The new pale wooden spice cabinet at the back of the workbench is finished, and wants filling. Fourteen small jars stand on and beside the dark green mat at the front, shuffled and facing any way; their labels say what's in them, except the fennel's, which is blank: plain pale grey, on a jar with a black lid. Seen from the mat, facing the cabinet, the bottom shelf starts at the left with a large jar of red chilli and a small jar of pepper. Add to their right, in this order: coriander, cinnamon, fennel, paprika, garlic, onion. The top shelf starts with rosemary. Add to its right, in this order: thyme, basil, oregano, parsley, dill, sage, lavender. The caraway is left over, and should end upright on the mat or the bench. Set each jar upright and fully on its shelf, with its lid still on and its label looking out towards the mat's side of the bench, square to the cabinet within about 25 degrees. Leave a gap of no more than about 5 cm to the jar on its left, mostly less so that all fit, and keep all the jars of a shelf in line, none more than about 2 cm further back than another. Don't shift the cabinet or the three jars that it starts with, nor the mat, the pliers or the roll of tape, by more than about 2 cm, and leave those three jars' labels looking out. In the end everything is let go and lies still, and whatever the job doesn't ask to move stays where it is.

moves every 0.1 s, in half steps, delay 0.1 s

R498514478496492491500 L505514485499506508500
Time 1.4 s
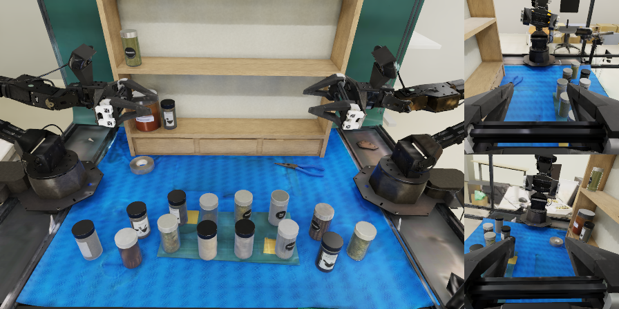C535 R545571410400498499499481598062 L457573411600502498498498400062

R495530458491482481500 L513526471499512516500
R495540436487476472500 L520540454500518524500
R496544430488474468500 L523538447501520528500
R497542427490476465500 L521538446501518530500
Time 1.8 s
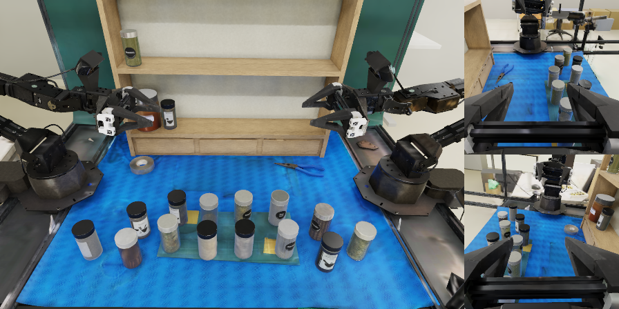C535 R545579402402514488487490599062 L459580404598516489489496401062

R500542429487478462500 L519536446501518530500
R504542432489482459500 L515534449501516528500
R509540433489486459500 L514530451501514526500
R511538433489492459500 L512526455503512526500
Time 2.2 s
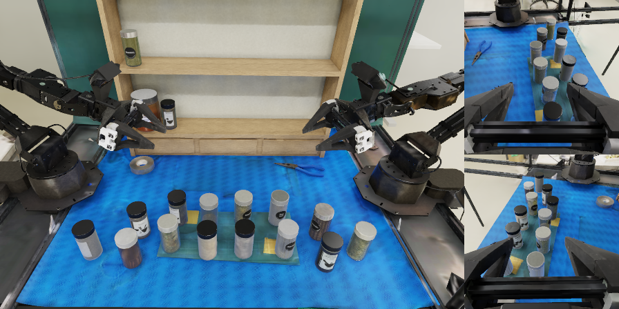C535 R546588390410537476475503597062 L462589395591535479480495402062

R511536435493494459500 L513524457503512526500
R513532433499498462500 L511520459504510524500
R513530435499504462500 L511520461504508524500
R512526431500508464500 L511516461505508526500
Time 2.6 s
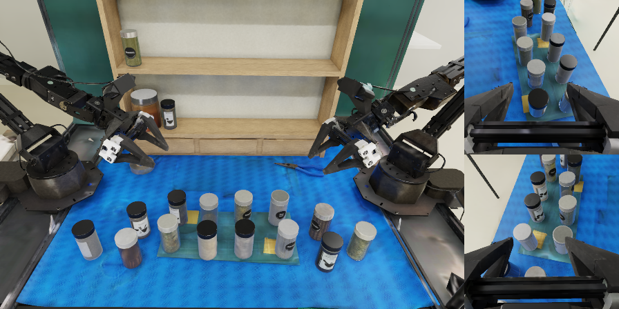C535 R550597379424559474479516596062 L463595388582552475475492403062

R513522433502512465500 L512516463506508525500
R513520437502520467500 L512512465507506527500
R516520438503524469500 L512514465507506529500
R514514443504530475500 L512512465507504529500
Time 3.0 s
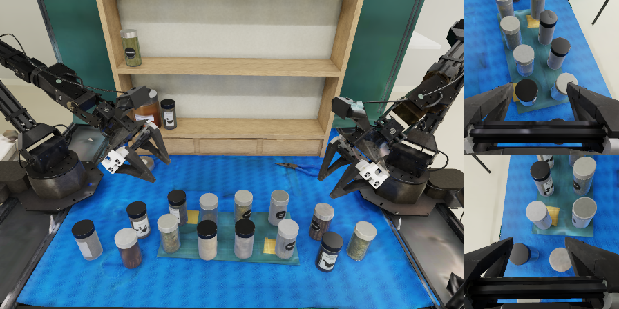C535 R553603369437576483496519598062 L464601382569568475472492404062

R513512447504532477500 L513508469507502527500
R510508454503534481500 L509508470507500527500
R509506458503536485500 L510504474508500525500
R508504464504540487500 L510502476508500525500
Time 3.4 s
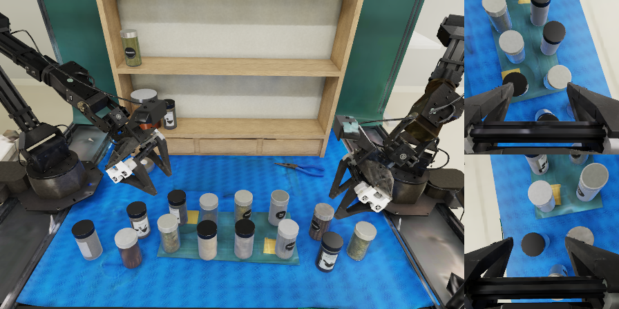C535 R556607361447585499522515596062 L465605377554581478474492404062

R508504464504540489500 L510502478508500525500
R508502466505540491500 L510500478508498525500
R509500470505540493500 L508500476508498525500
R509500470505542495500 L508498476508498525500
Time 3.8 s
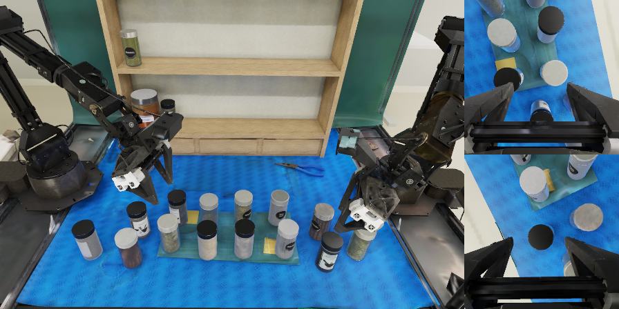C535 R557610355456589515547509588062 L466608373539591485475494403062

R507498472506542497500 L508498478508498525500
R509498472506542497500 L508496478508498525500
R512498474506542499500 L508496478508498525500
R507492481502526502500 L505492485505498515500
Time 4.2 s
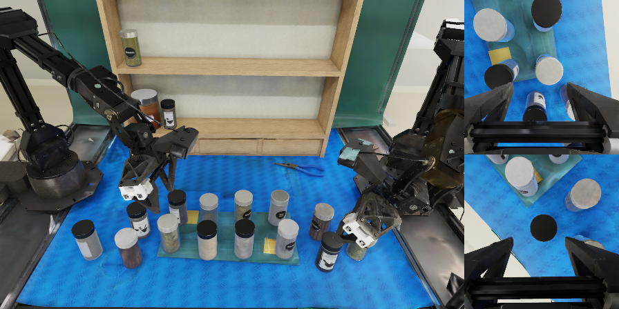C535 R559613351465589530570503571062 L467611370522597492477497403062

R505490483502522502500 L506490487504498513500
R505490483502524502500 L508488486504498513500
R507492483504526501500 L505490485505498515500
R507492483505526503500 L505490485505498515500
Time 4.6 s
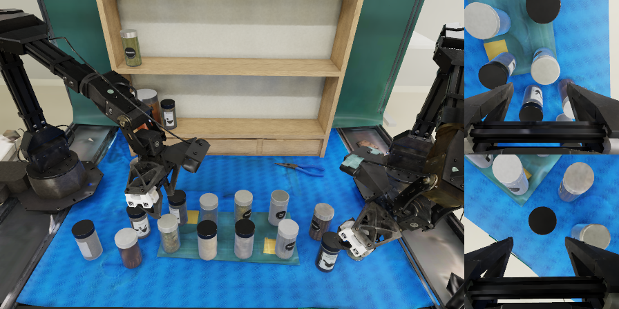C535 R560615349472588538580500559062 L467612368511599497478499402062

R507490483505524503500 L505490485503500516500
R507490484505524503500 L506490487505500515500
R506488487503518504500 L506486489502498510500
R503486491501510504500 L506484491
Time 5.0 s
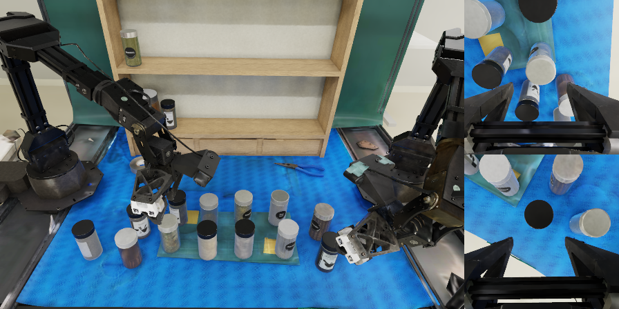C535 R561616347478586545588498547062 L467614366500600501479501402062

R501482494 L507480495
R499482496 L506480497
R499482494 L506482497
R501482494 L505482495
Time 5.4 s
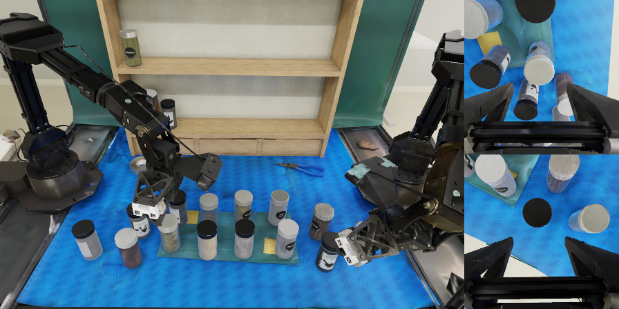C535 R561616346479586546589498545062 L467614366499600501479501402062

R499484496 L504482497
R500486498 L502486500
R498488500 L502488500
R498492500 L502490500
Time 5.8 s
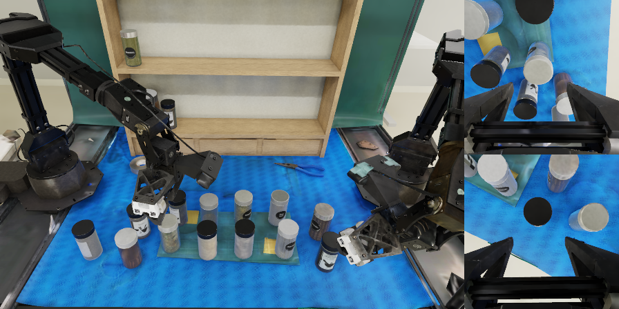C535 R561614346478586545589499545062 L468612366500600500479500402062

L502494502
hold
hold
hold
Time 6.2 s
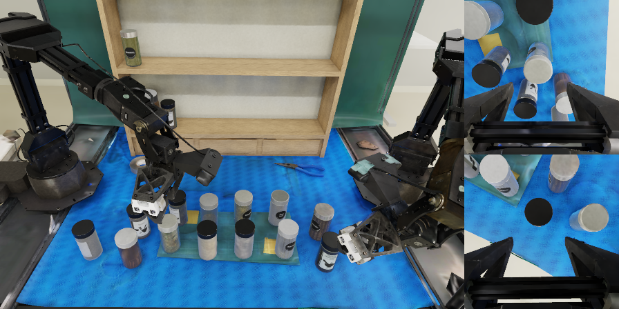C535 R561614346477586545589500545062 L468612366500600500479500402062

hold
R492516512 L500516500
R486532523 L500532500
R480552536 L498554502
R479560542 L495568507
R483554540 L493566507
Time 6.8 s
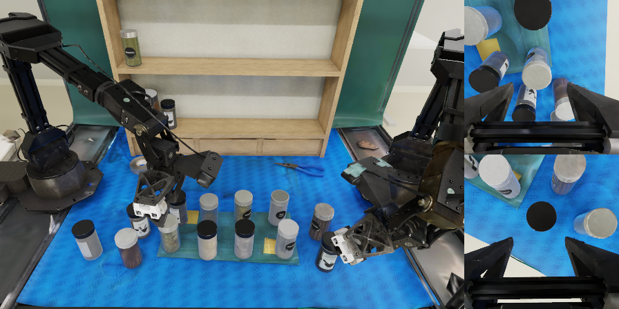C535 R558619349476587543589502546062 L469616365503600499479499402062

R489552532 L491562508503500506500
R495552527506500497500 L491556508503500506500
R498546525506500497500 L490552510503500506500
R498540523506500497500 L490544510503500506500
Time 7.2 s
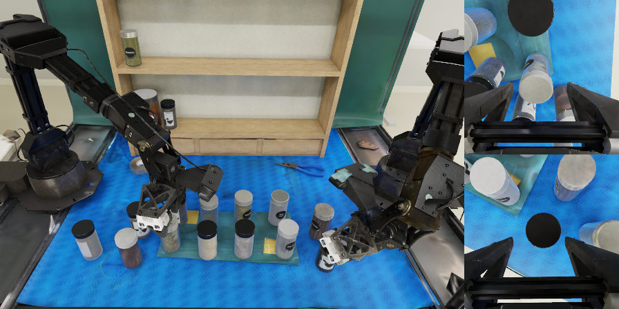C535 R556626352475587543589503546062 L469623365503600498479499402062

R500532520506500497500 L491536508503500506500
R501530518505500495500 L491534508503500506500
R501530516505500495500 L491534508503500506500
R501532518506502497500 L490536510503500506500
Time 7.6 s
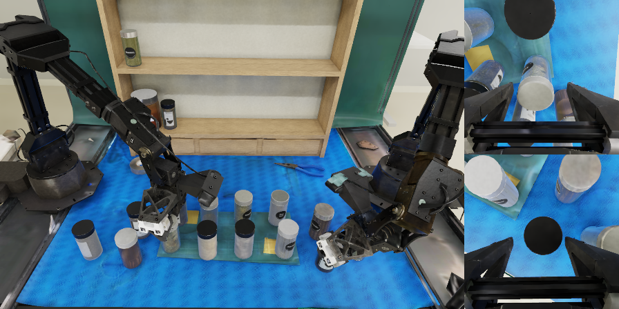C535 R556628353475587543588502547062 L469626365503600498479499402062

R503532518506502497500 L490536510503500506500
R503534518505502495500 L489536508503500506500
R503528518505500495500 L489530508503500506500
R503520516506500497500 L490524510503500506500
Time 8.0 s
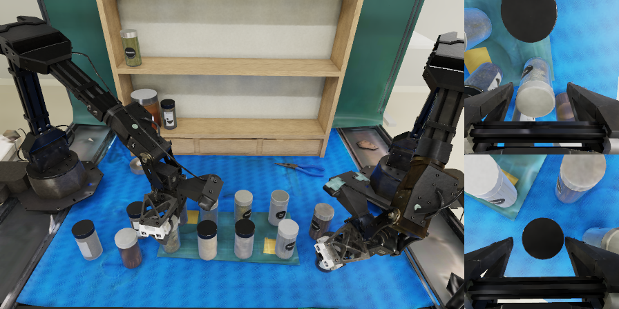C535 R555631353475587543589502546062 L469628365503600498479499402062

R503516516506502497500 L489520508503500506500
R505516515506502497500 L490520510503500508500
R505516515505502495500 L489520508503500506500
R504516513505500495500 L490520510503500506500
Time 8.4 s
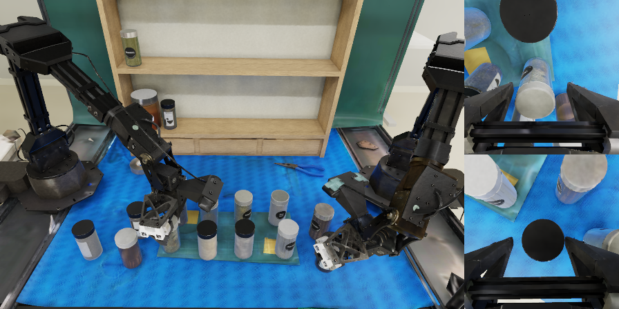C535 R555632354475587543589502546062 L469629365502600499479499402062

R504512511 L493514507
R503508506 L497508505
R502504502 L498504502
hold
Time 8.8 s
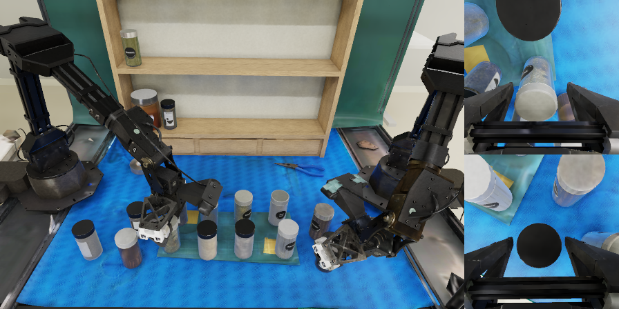C535 R556633355477586545589500546062 L468631366501600500479500402062

hold
hold
hold
hold
R500500502500500500469 L500500500500500500470
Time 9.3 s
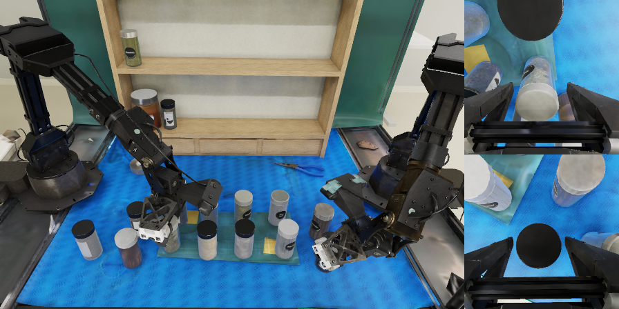C535 R556633355477586545589500546062 L468631366501600500479500402062

R500500500500500500469 L500500500500500500470
R500500500500500500482 L500500500500500500482
R500500500500500502490 L500500500500500500490
R500500500500500502490 L500500500500500500489
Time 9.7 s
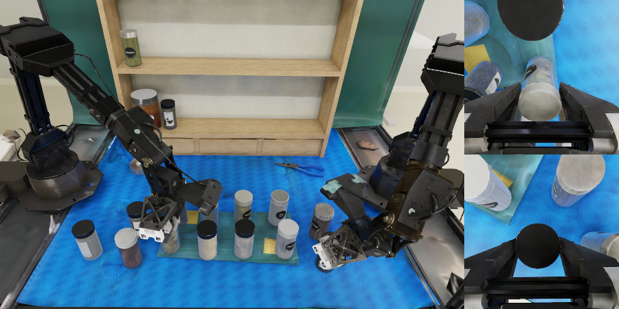C535 R556633355477586545589500546042 L468631366501600500479500402042

R498500500500500500490 L500500500500500500489
R498482502 L500476500
R500464500 L500450500
R496438501498502502490 L500414502500488498490
R489418498494504503490 L502384502495474493490
R481406505491506504490 L499388508493462493490
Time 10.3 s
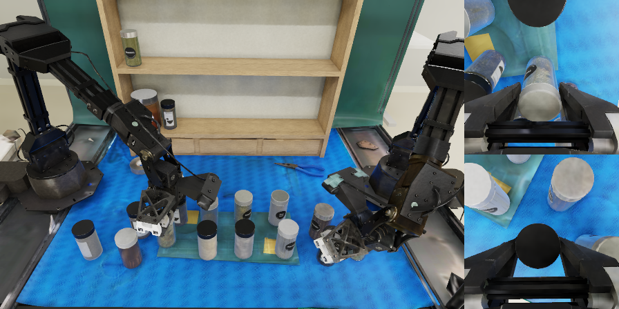C535 R556627357478586547589498546042 L466622367497600501485501401043

R474404515489508504490 L496404513493456493490
R475422517489508504490 L498430513495464495490
R480444516491508504490 L499450508495476495490
R485462509492506503490 L503464504495484495490
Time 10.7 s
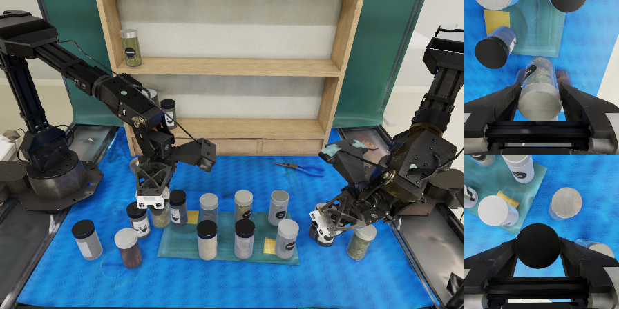C535 R553615361480587545591500541042 L464611370498600499507499400042

R487468504492504503490 L504470501495486493490
R488470500493502505490 L504472501497488492490
R488470500493502505490 L504474501497490494490
R488472502494502503490 L503476504497490494490
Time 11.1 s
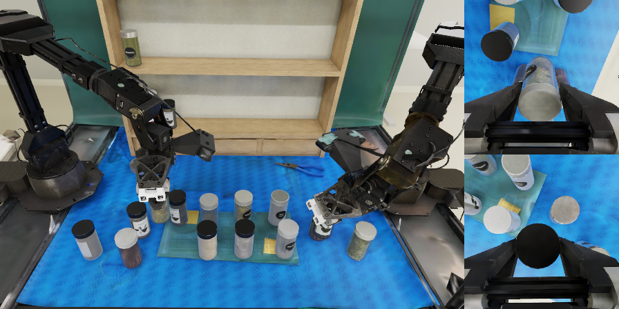C535 R552612363480588544592501540042 L463609371499600498513498401042

R488472502494502503490 L503476504497490494490
R488474500494502503490 L503478504497492496490
R491478495494500503490 L502482502497494496490
R493484493494500503490 L504484499497496496490
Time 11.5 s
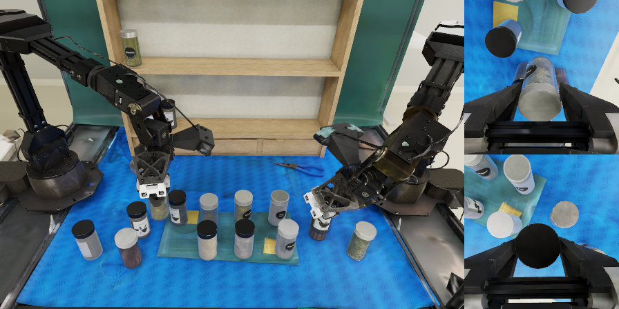C535 R551610364481588544592501539042 L463608372499600498517498402043

R493484493495500505490 L504484499
R492484491495500505490 L506484499
R492486491495500505490 L506486499
R495490495 L506488499
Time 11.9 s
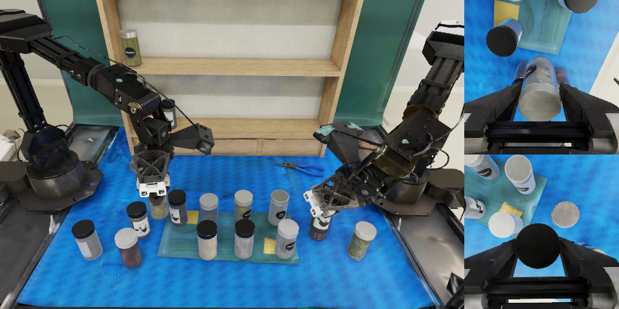C535 R550609363480588542592502539042 L463607372499600497518497402043

R497494496 L504490497
R498496498 L504492497
L502496498
hold
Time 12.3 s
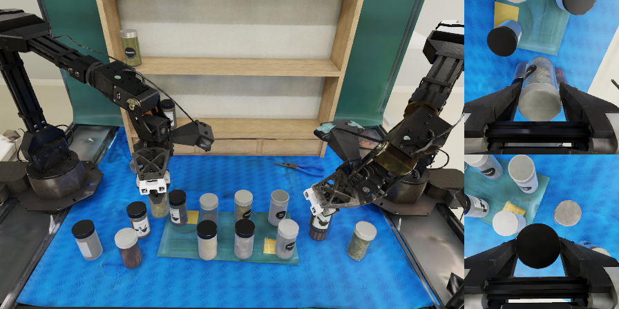C535 R550608363479589541592503539042 L463606372500600497519496402043

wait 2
R495486509502502500490 L497490519502484498490
R489472518 L494480538503468495490
R479470544506508497490 L489478553504458497490
R471474564508512497490 L486486557504456499490
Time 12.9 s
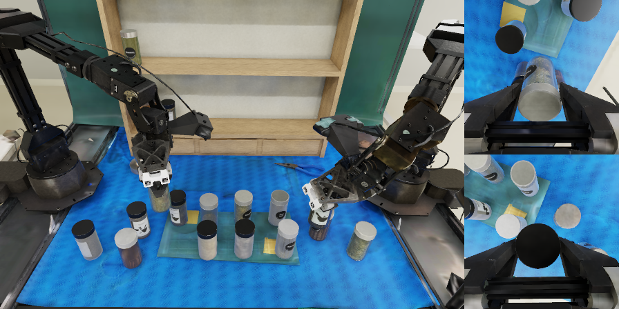C535 R548605366480588543593503537042 L463602376504600497534495406043

R478486549506510497490 L487498541504474501490
R478492551506510497490 L486504537504476501490
R478496559506510497490 L485506539505470503490
R479496554506510499490 L486506535505474503490
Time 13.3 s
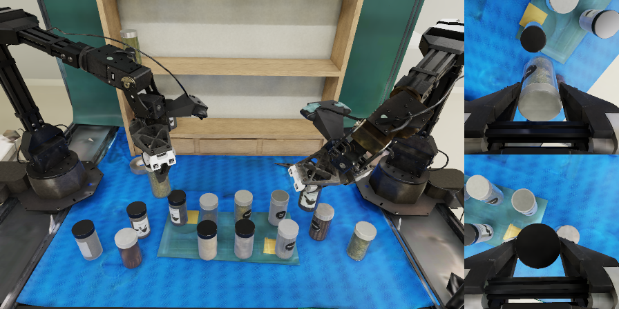C535 R543603375484587547595501531042 L462600382506600498552495415043

R479498563506510499490 L489510539505470503490
R480500569508510497490 L487512541505466503490
R485502553505508495490 L488512535503474504490
R486506559505510495490 L488516535503472504490
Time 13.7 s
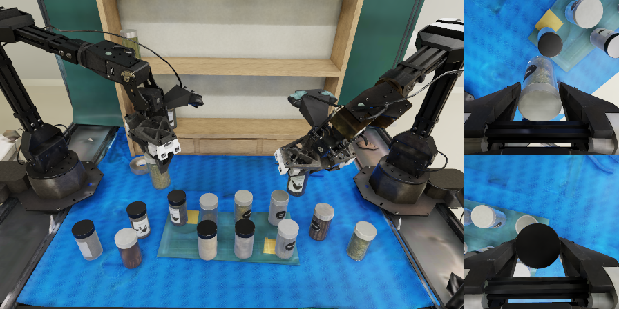C535 R539601386488586550597501523042 L461599389507600500567496426043

R483508564505508495490 L487520541505464503490
R480512571505510495490 L488526545505458503490
R478518573505510495490 L490530546505456503490
R483528564505508493490 L490536546505456505490
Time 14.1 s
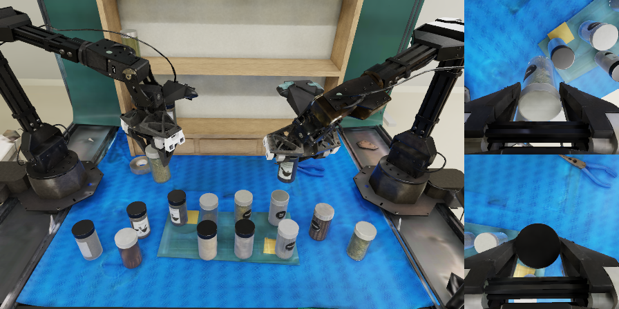C535 R534601397491585551599500517042 L460601395507600502584496446043

R485538555505506491490 L490538544503456506490
R488544549502506489490 L489542543503456508490
R490546544502506489490 L491544540503456508490
R489546543502506489490 L491548538503456508490
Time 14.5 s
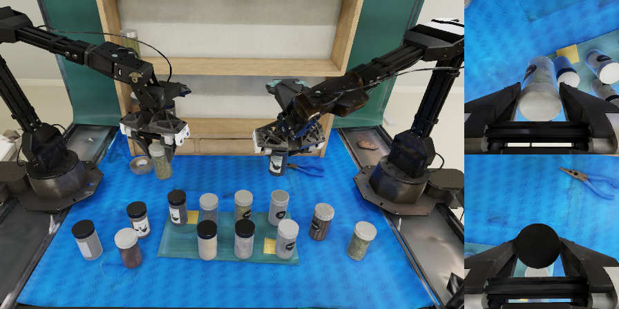C535 R531606405495585552599498513042 L459605402506600504596496472043

R491544540501504492490 L491550538504456509490
R490542536501504494490 L490552536504456509490
R490538536501504494490 L490552534504458509490
R492534534501504496490 L489550532502458510490
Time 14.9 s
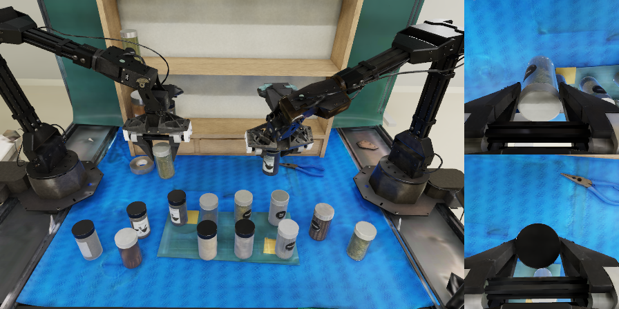C535 R528611411498586552600497509042 L460610408504600505600496500043

R491532532499504496490 L489550532502456510490
R493530530500504498490 L489548528502456510490
R493528530 L488546526502456510490
R493526528500504498490 L488542526499456508490
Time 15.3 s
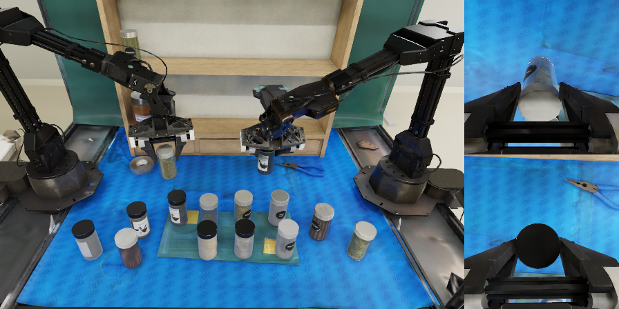C535 R525614416498586551600499506042 L460615412501600506596497529042

R494528525 L488538524499456508490
R496526523500502498490 L486534523499456508490
R496526521500502498490 L485530521499456506490
R497528519 L485526521499456506490
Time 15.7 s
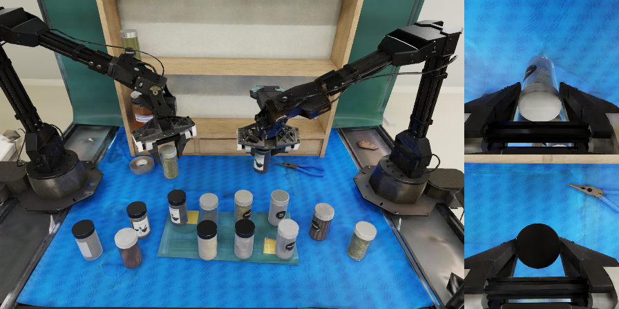C535 R523616420498586550600500504042 L460617416501600505583497555042

R499530516502502498490 L487524521499456506490
R498530513 L487520519497458507490
R502532514502502498490 L489518516497458505490
R506532511 L489518518497456505490
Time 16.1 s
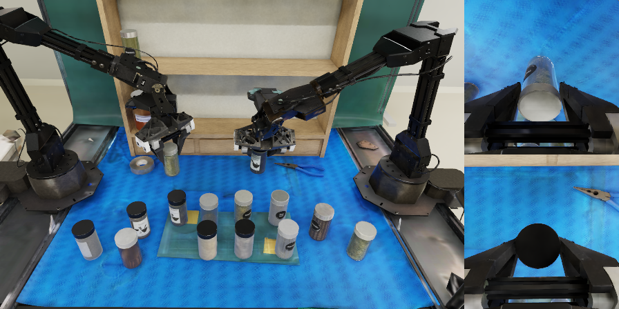C535 R521619423497586551600502504042 L460618420501600503565497576042

R508532511 L491516516497456505490
R508534509 L491522516496456503490
R509536506 L491530516496456503490
R509542506499502496490 L488544512497468505490
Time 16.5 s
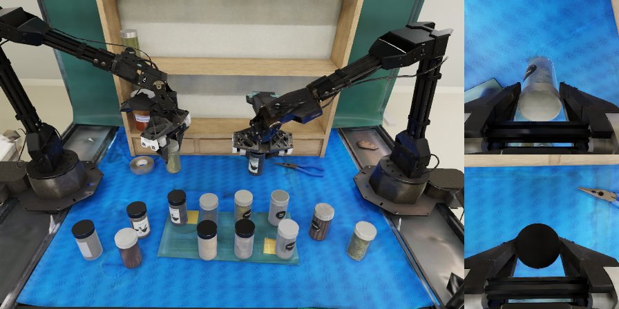C535 R521622424497586551600502503042 L461618423504600502540497591042

R511544506 L485556507497480507490
R511542506 L486556502497490509490
R511532504501500494490 L486546498497494509490
R513530504501500494490 L484542499497496509490
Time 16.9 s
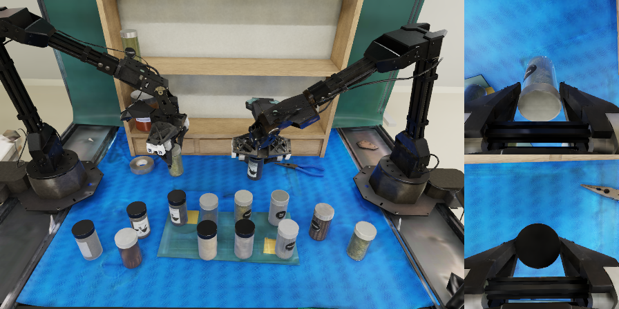C535 R520627424496586550600503503042 L462623424505600501532497595042

R513530502 L483540497497498509490
R513530502 L481540497497498509490
R514528502 L481538497497500509490
R514528502 L481538497499500508490
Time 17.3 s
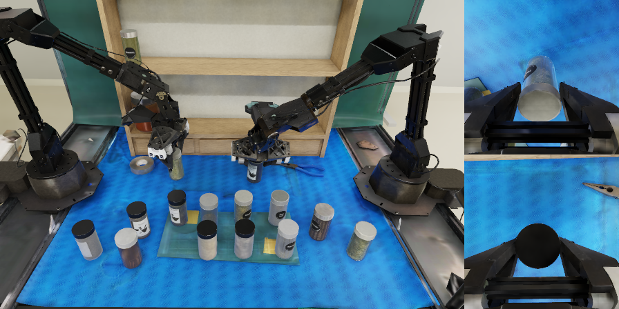C535 R520629424496586551600503503042 L462627424505600501531498595043

R514526502 L481536497499500508490
R514524502 L481534497497500509490
R513520502 L483528495497500509490
R514518502501502494490 L481524497497500509490
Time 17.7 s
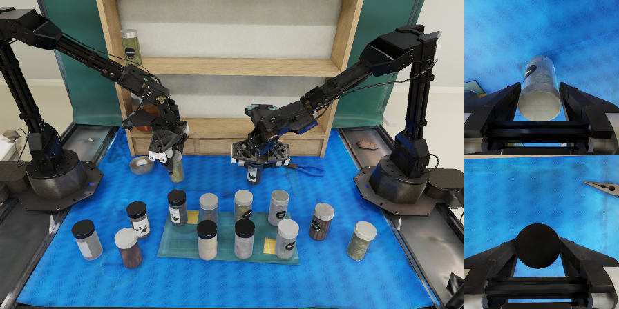C535 R520631424497586551600503503042 L462629424505600501530497595043

R513516502 L481522495500502510490
R513514502 L481522497500502510490
R513514502 L481522497499500508490
R511510502 L485516495499500506490
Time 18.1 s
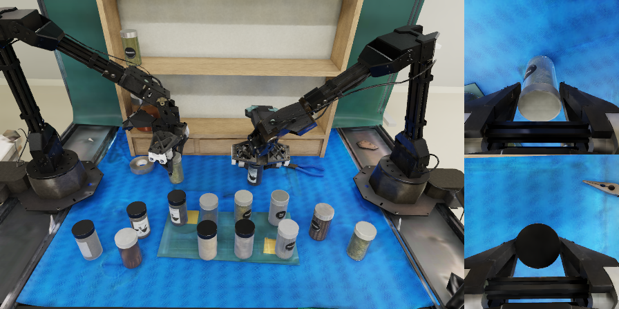C535 R521632424498586551600501502042 L460631424503600501531498595043

R508508501 L491510497
R504504501 L496504499
hold
hold
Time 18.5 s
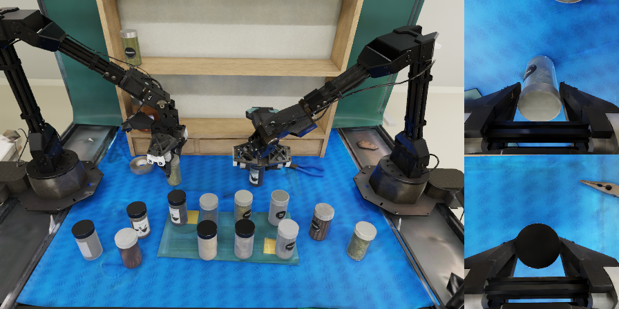C535 R522633425499586551600500502042 L460631424501600501530499595043

hold
R502500500500500500521 L500502500500500500520
R502500500500500500521 L500502500500500500520
R500500498500498500514 L500500500500500500514
hold
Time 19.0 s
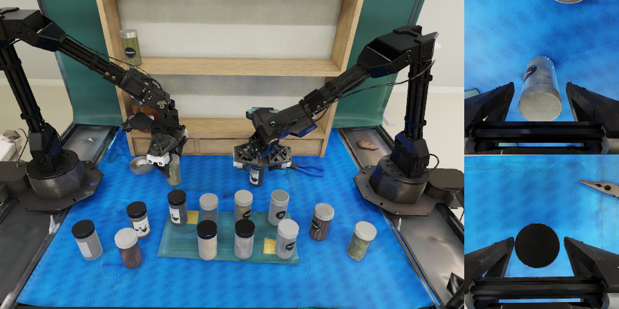C535 R522633425499586551600500502061 L460632424501600501531499595061

hold
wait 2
R498474498 L500490500
R498452498 L502482500
R498434478500496502500 L502476500
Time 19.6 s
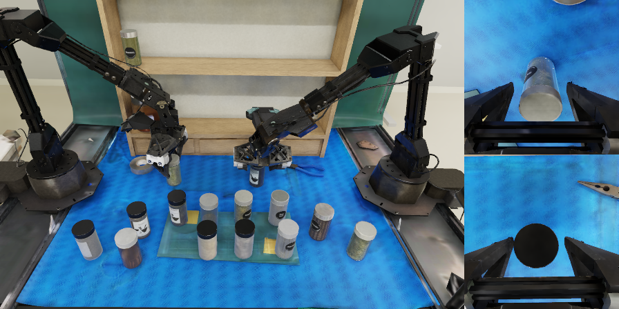C535 R523631425501586551600498502061 L459632424500600501530500595061

R494424456501492504500 L508472501
R493436448500488502500 L510474500
R496450432500484502500 L513474502
R501460423500482502500 L513472502
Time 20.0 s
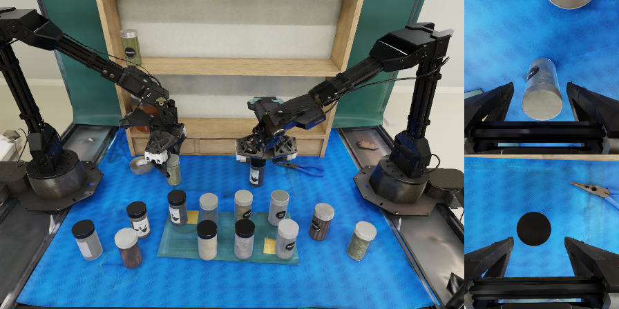C535 R524622418499585553600497507061 L458629424499600500530500595061

R502466420500482502500 L513474502
R506470418502482502500 L510474500
R509474415503482504500 L510472500
R510476419503482504500 L510472500
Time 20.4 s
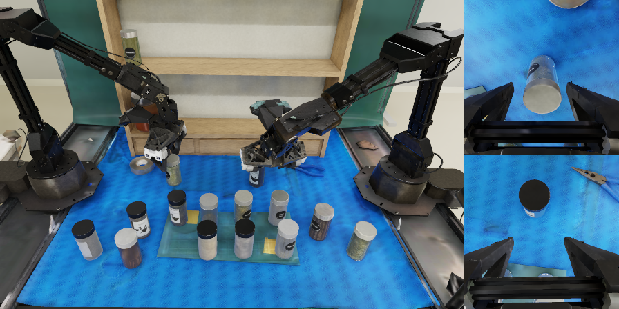C535 R526619405494584554598495518061 L458626424499600500530500595061

R514478420505480503500 L510472500
R518478420505480503500 L510472500
R521480423505482503500 L510472500
R523482423507480505500 L511470502
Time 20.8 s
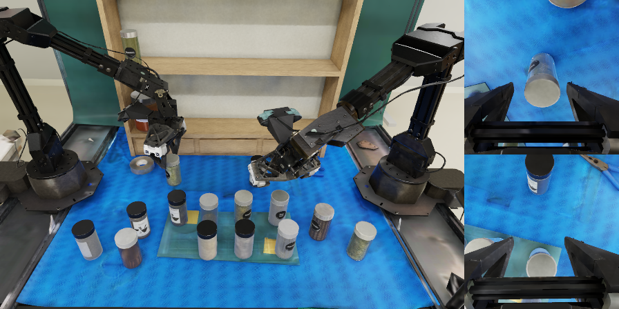C535 R530617392488582556595494529061 L458624424499600500530500595061

R527482424509478505500 L511468502
R528484426509478505500 L510470500
R530486426512476508500 L510466500
R531488425516476511500 L510464500501502494500
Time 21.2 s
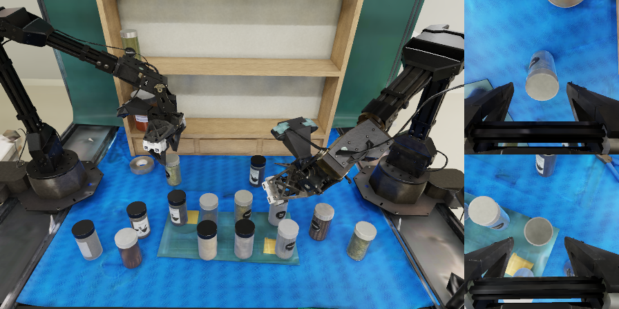C535 R535615380478578558591495541061 L458620424499600500530500595061

R526492439514480510500 L510468500501502494500
R522496443521478513500 L510468500501502494500
R519500448525478516500 L510468500501502494500
R519500446530476519500 L512464500501500492500
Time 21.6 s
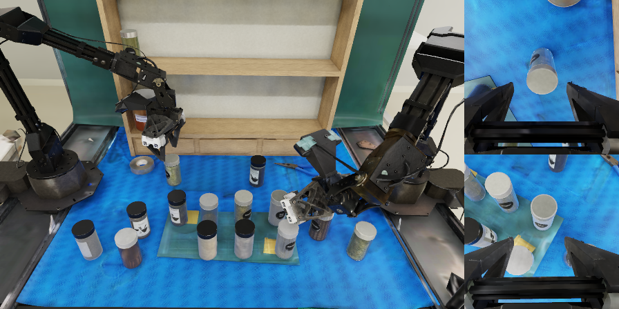C535 R539613370464569563585497552061 L458617424500600501530499595061

R517500444530474521500 L510464500501500492500
R514500453530478523500 L508464501501502494500
R515502457530480523500 L508466501501502494500
R512502474521486517500 L510474500501500494500
